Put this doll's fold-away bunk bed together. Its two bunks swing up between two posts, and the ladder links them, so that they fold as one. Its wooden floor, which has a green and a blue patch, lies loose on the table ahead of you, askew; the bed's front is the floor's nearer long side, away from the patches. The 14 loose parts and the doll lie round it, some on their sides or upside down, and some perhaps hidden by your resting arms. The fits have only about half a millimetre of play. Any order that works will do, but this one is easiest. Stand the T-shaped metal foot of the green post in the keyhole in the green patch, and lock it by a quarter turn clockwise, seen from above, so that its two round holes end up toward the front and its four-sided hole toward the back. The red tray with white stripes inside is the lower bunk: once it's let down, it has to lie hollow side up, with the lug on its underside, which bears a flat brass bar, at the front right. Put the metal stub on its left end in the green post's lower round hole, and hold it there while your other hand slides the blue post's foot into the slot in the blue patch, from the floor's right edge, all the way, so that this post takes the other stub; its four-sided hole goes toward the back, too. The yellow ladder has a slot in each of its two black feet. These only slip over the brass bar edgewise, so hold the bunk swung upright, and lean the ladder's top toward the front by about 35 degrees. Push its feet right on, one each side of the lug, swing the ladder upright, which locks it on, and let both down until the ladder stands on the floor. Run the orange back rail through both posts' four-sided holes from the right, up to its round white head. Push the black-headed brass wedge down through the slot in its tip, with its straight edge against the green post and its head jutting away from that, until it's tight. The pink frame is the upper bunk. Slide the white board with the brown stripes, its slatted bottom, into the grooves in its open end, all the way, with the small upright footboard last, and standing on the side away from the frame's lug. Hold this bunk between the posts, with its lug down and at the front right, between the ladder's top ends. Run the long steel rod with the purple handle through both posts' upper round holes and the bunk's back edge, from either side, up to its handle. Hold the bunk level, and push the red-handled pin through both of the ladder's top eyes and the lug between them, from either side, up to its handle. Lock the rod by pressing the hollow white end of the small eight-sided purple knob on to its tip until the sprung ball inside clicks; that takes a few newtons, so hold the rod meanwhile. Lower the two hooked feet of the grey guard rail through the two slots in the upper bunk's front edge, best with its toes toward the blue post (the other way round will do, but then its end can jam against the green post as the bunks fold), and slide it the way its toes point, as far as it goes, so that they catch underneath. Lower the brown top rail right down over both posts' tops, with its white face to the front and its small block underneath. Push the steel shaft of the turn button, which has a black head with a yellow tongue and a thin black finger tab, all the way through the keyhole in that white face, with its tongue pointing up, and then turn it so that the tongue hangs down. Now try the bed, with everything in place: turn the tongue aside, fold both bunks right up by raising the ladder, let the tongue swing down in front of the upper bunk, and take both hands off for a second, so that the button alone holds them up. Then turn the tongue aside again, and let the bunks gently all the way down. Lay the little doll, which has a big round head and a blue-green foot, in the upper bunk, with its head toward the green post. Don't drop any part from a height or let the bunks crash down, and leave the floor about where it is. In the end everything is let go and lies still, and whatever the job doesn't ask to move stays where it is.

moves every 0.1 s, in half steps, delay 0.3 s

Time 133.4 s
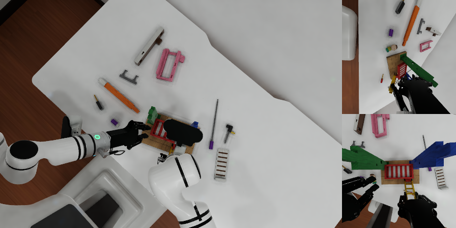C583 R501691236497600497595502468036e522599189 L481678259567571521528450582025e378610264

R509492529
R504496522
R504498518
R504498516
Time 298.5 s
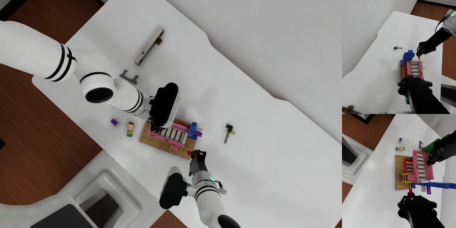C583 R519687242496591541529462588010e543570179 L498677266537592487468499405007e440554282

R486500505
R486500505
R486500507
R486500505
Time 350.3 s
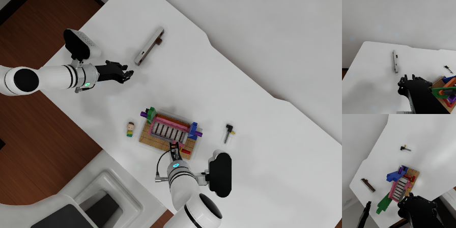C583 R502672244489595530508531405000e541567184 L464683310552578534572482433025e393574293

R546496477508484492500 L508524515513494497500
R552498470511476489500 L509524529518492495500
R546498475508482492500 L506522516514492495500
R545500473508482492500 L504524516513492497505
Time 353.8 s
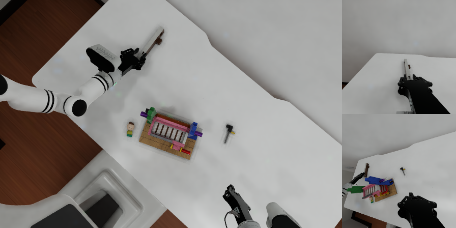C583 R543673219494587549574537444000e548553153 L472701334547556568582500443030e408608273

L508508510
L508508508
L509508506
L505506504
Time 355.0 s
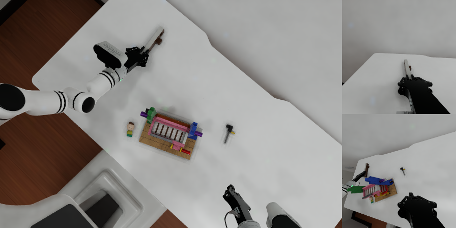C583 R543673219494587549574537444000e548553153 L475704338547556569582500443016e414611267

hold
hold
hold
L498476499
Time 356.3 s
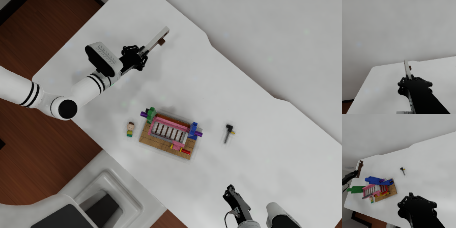C583 R543673219494587549574537444000e548553153 L478680327555550566570515430016e403596284

L512436449528524503490
L512438449528522503490
L510444447530522504490
L508446448531522502490
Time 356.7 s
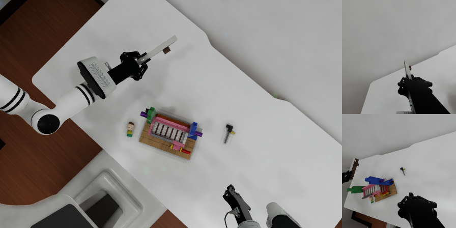C583 R543673219494587549574537444000e548553153 L481666315566541563553533422016e401593286

L507454444531520502490
L503458443531518502490
L502464438530518504490
L500468440532516505490
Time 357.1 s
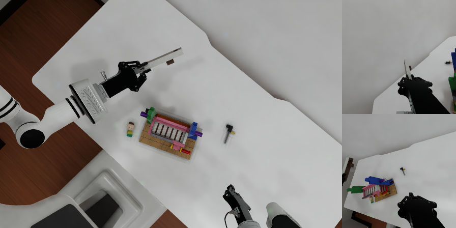C583 R543673219494587549574537444000e548553153 L483656303576530558538553424016e401593286

L503472443532516505490
L505476443532516505490
L508480448532514505490
L509486451532514505490
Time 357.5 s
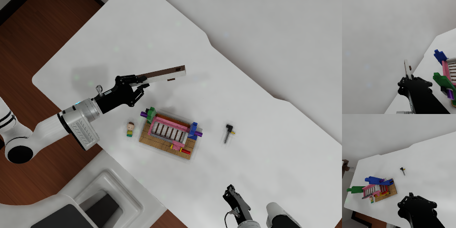C583 R543673219494587549574537444000e548553153 L483649291582520553524572435016e403597283

L514490456532516505490
L517494459532516505490
L522498465532516505490
L524500465532516503490
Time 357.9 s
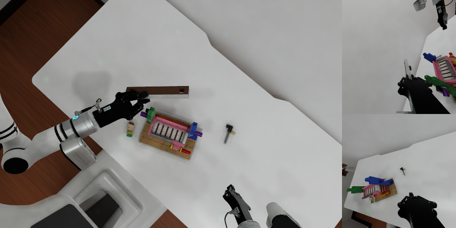C583 R543673219494587549574537444000e548553153 L485647279588513546513587452016e405601280

L527504468534516503490
L529508469534516503490
L520502481518510501490
L515504483515508500490
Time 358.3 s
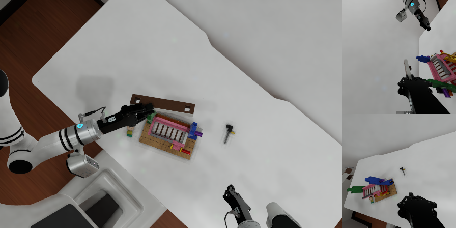C583 R543673219494587549574537444000e548553153 L488648272592507538504596474016e409604277

L515506483521508499490
L517508482519508499490
L511504489511506499490
L506506493506502500490
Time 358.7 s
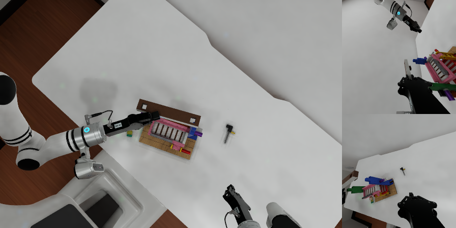C583 R543673219494587549574537444000e548553153 L492650268595503531500599490016e411606275

L503508497
L503512497502500499490
L502512499504502499490
L501510498
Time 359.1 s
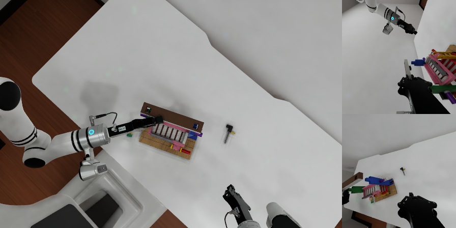C583 R543673219494587549574537444000e548553153 L494652265596501527500600498016e413607272

L501504498
hold
hold
hold
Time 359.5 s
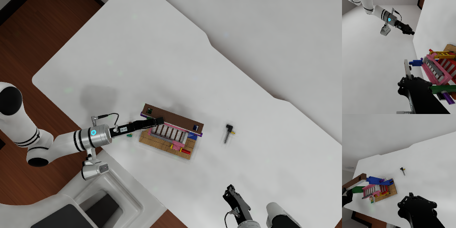C583 R543673219494587549574537444000e548553153 L495655265596501526499600500016e412609271

hold
hold
hold
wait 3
L499502502
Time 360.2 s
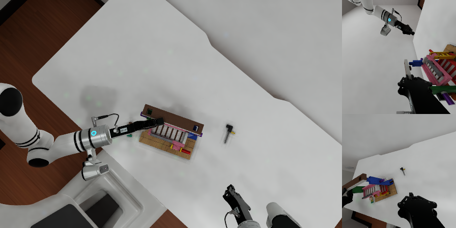C583 R543673219494587549574537444000e548553153 L495655265596500526500600500016e412609270

L499504502
L500508500
L500510500
L500508500
L499506498
L499506498
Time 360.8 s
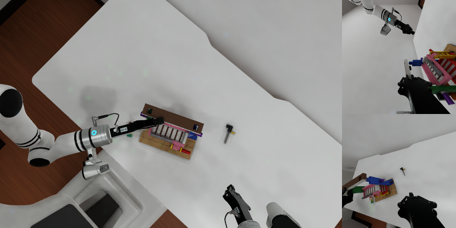C583 R543673219494587549574537444000e548553153 L495655265596500527500600500016e412610270

L501504498
hold
hold
hold
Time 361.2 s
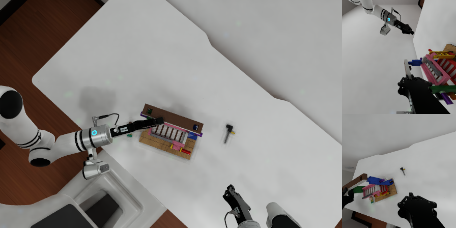C583 R543673219494587549574537444000e548553153 L495656265596500527500600500016e412610269

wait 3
L498502499
L498504499502500499490
hold
L499504498
L500504500
L500504500
L498504499
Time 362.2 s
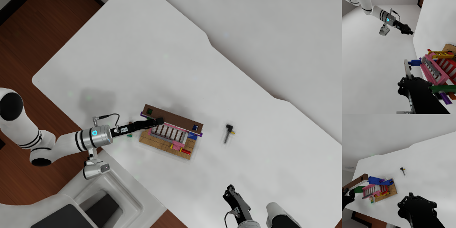C583 R543673219494587549574537444000e548553153 L494657265596499527501600501016e412611268

L498504499
L498506499
L498506499e484504498
L498508499e482504497
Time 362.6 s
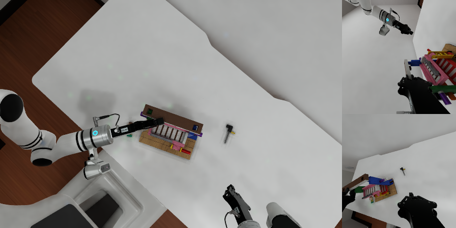C583 R543673219494587549574537444000e548553153 L495657265596499527501600501016e411612267

L497510503
L499506504
L500502500
hold
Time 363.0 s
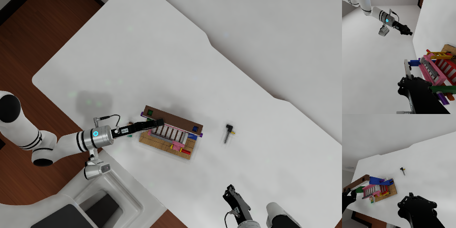C583 R543673219494587549574537444000e548553153 L495659265597499526501600501016e410612267

hold
hold
hold
hold
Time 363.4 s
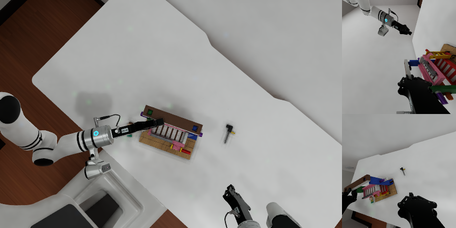C583 R543673219494587549574537444000e548553153 L494659265596499526501600501016e409613266

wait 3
L500502500
L499506502498500501490
L500510500
L499510502
L499510502
L500510500
L499510498
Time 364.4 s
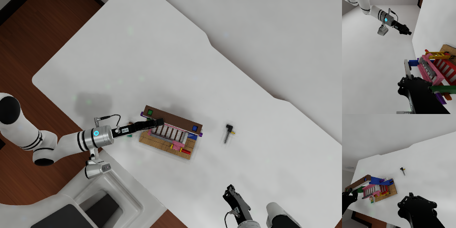C583 R543673219494587549574537444000e548553153 L494660265596500526500600500016e409613266

L499508498
L498504499
Le488502499
Le488502499
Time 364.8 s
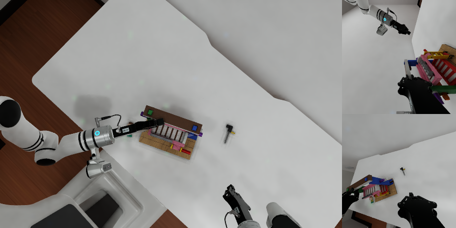C583 R543673219494587549574537444000e548553153 L495662265596500527500600500016e409614264

L498504501
L499504502
hold
hold
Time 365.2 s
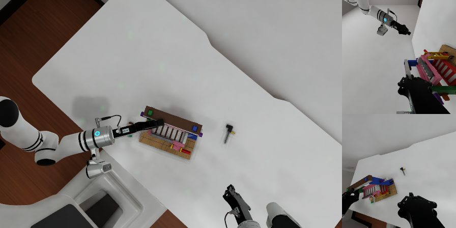C583 R543673219494587549574537444000e548553153 L494662265596499527501600500016e408614264

hold
hold
hold
hold
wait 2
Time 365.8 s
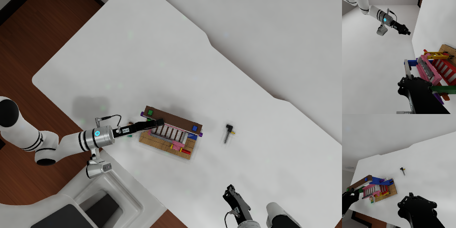C583 R543673219494587549574537444000e548553153 L495662265596499526501600500016e408614264

hold
L498502499500500500514
L498502499500500500507
hold
L500494500
L500496500
hold
R502508509501498496514 L478496490495498511505
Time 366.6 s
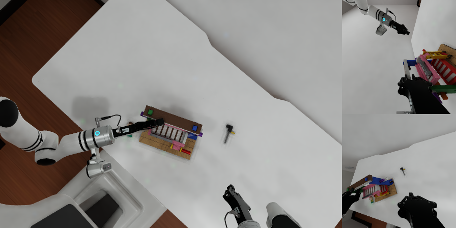C583 R543673219494587549574537444000e548553153 L494663265596500526500600500023e407614264

R504514518502496492506 L456494480488496522505
R502524523501496490500 L456490486479494523500
R503532526499494489500 L465490492475492522500
R502538532499492487505 L482488497471492521500
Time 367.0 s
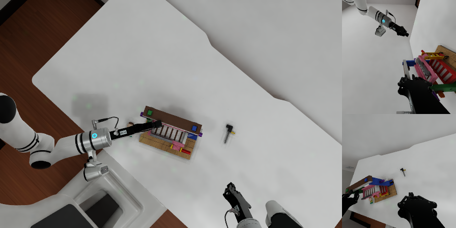C583 R544673221495587550575536445005e549555153 L491663263596506527494600497026e406612267

R504538540500490484506 L496490501471492521500
R501542542500490484507 L505488505472492517500
R501544542498490483505 L509488505471492517500
R501542544498490483506 L513488506471492517500
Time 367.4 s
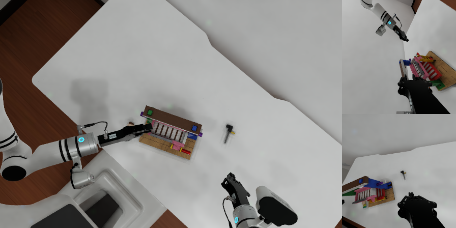C583 R546679228502587550582528449005e548565153 L485662261591528529478595478027e404604277

R501540548498488483500 L515488506472490517500
R501542548498488483506 L513488506474488520500
R501540550499488481500 L515488504474488520500
R500538546500490485505 L515488504474488518500
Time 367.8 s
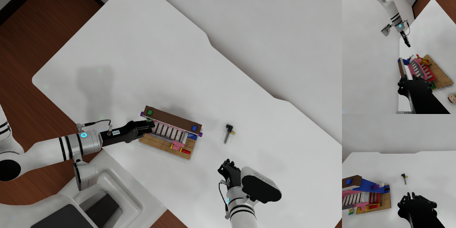C583 R547688237509586550588516455013e546577159 L487660261584547528468584456027e407595284

R499536543499492487500e474532549 L514486504474488518500
R501532534499494489500e477524546 L514486504474488520500
R498528531500494494500 L515484504476486518500
R502526521 L513482506478486519500
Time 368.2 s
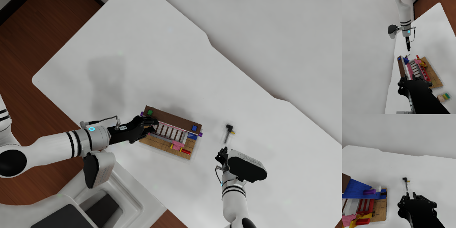C583 R549696246517585550592505461019e542587167 L489659262573564524462567436027e413585289

R502524517 L512482503478486521500
R500520515 L514478508480484519500
R501518513 L515478506480482519500
R500510506 L514478504480482519500
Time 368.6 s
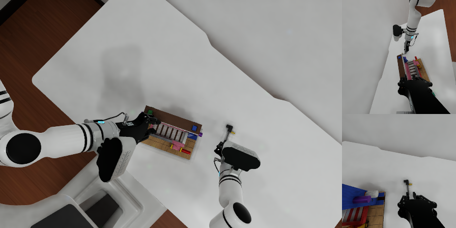C583 R550702251519585550593501464020e538591174 L490658262559579517460547421027e420570292

R497502503 L514476504480482519500
L512474503482482520500
L512472503482482520500
L509472498480480519500e517456484
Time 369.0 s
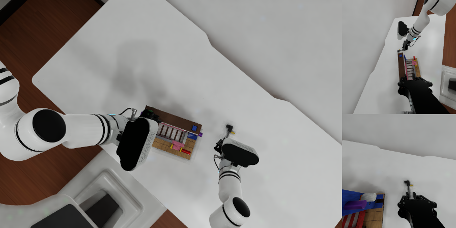C583 R550705253519585550593501464020e535593177 L490656262542590510465526410027e426555291

L504472499480478519500e514470485
L498474499482478520500
L492476500484476521500
L480478499484474521500
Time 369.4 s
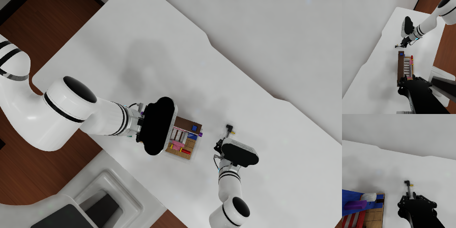C583 R550705253519585550593501464020e535593177 L490652261525597500474507404027e429546288

L471478498483474518500
L465482501486478515500
L465486505491482510500
L470488504492484506500
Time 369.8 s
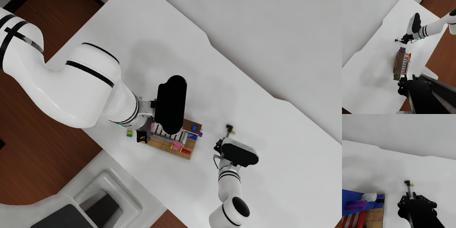C583 R550705253519585550593501464020e535593177 L486647260511599490492491401027e430544287

L476490504493488504500
L486494505497492503500
L489494503498494501500
L487494501497494503500
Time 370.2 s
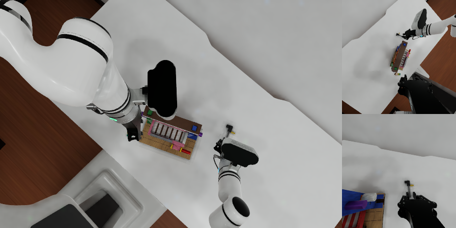C583 R550705253519585550593501464020e535593177 L479645260505599484505483402027e427544288

L487494503497494503500
L489494503498494501500
L486496505498494501500
L489496503497494503500
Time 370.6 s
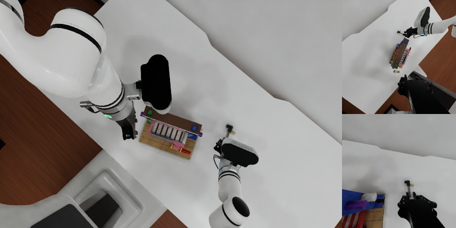C583 R550705253519585550593501464020e535593177 L476644260504598482510481402027e424543289

L495496503
hold
hold
hold
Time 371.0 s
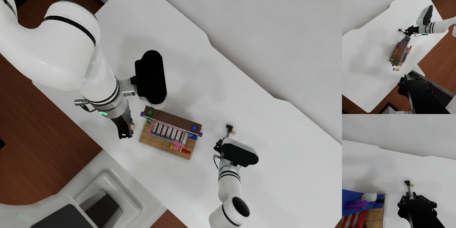C583 R550705253519585550593501464020e535593177 L474643260502598480514480403027e423543290

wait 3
R503508503499498498500
R506518508
R502514507
R500510508500502500496
R502512507
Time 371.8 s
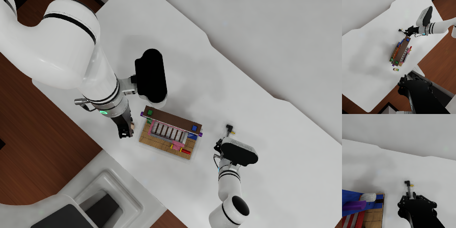C583 R551706253519585550594500465020e534593178 L474643261502598480515480403027e423543290

R502512507
R502512507
R504512507
R502508507
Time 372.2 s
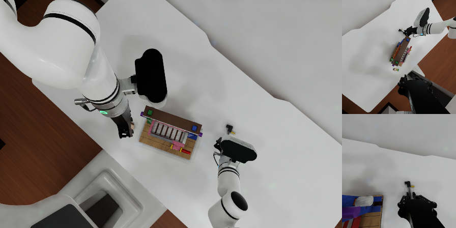C583 R551708255520585549593499464017e532595181 L474643261502598480515480403027e423543290

R500504506
R499504502500500500493
R502502501500500500493
R502502501500500500487
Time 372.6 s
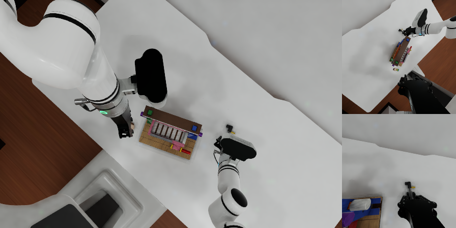C583 R551710256519585549593499464016e529596184 L474643261502598480515480403027e423543290

R504502501500500500491
hold
hold
hold
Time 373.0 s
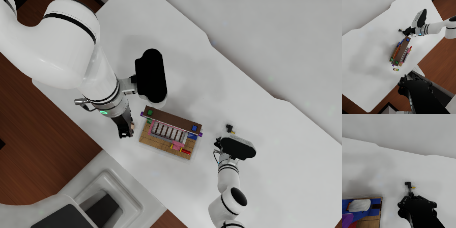C583 R551711256519585549593499464005e528596185 L474643261502598480515480403027e423543290

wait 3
R501478498 L501508498
R501456498 L501516496
R502436499504494499497 L500518494
R499428496509490498497 L497518495
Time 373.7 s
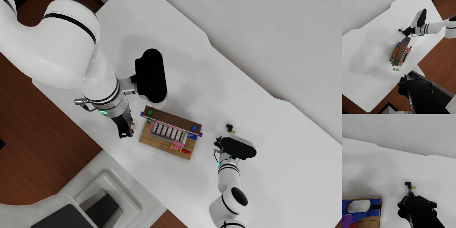C583 R551710257519585549593500464005e529595185 L474643261503598480515480403027e423543290

R498436493509490498497 L499516496
R494440490513484497497 L499516496
R485434494519478499497 L500516494
R491454489513484499497 L499512496
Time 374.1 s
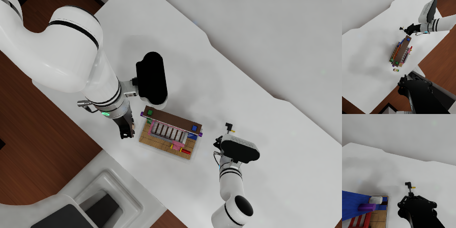C583 R548698257516583553595501470005e538589176 L474646260503598480515480403027e423545290

R491456489515484498497 L499512496
R476442496523476498497 L501516496
R475442487526476497497 L499512498
R477444485524476496497 L499504498
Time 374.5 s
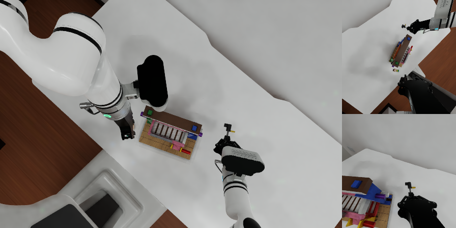C583 R545687256509576564599503483005e542586164 L474648260503598480515480403027e424546290

R473450486524476496497
R474448491525476492497
R470454488525476492497
R470456490525476492497
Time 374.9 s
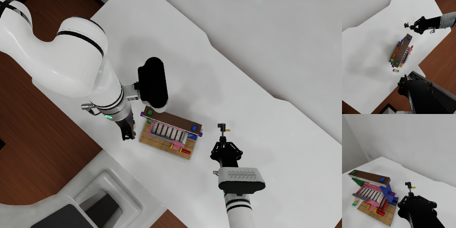C583 R539674255497563577600501503005e542589149 L474650259503598480515480403027e424547290

R472462490523476490497
R469462494522476489497
R469466494522476487497
R470466496523476485497e475528487
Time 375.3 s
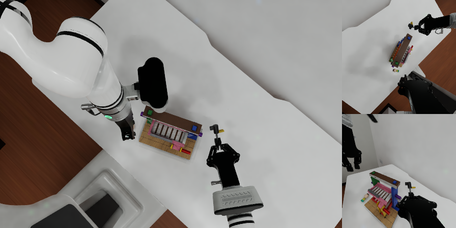C583 R532664254485548586597492522005e537593139 L474650259502598480515480403027e424547290

R468472495521478483497e475530491
R464476494522478481497
R466480495522478481497
R469480498520480481497
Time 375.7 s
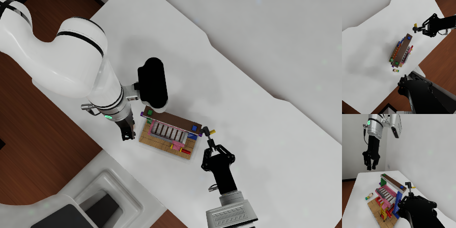C583 R525657253473536589590477536005e533597136 L474650259502598480515480403027e424547290

R468484497520480481497
R468486497520480479497
R466488501521482477497
R466486503521482477497
